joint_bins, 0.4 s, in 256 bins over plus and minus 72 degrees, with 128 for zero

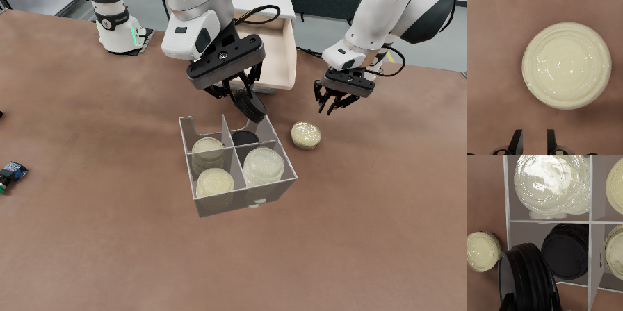R joints 34 32 7 -81 23 120 9, 524 17 237, -15 40 -91, 32 -85 -42, 35. L joints 2 -2 -36 -150 0 148 -19, 364 294 98, 0 1 -100, -24 -97 -1, 24. Camera 932 5 567, -59 2 -81, -9 99 9

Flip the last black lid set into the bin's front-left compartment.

129 133 128 130 127 130 128 0 130 138 130 134 140 130 122 68
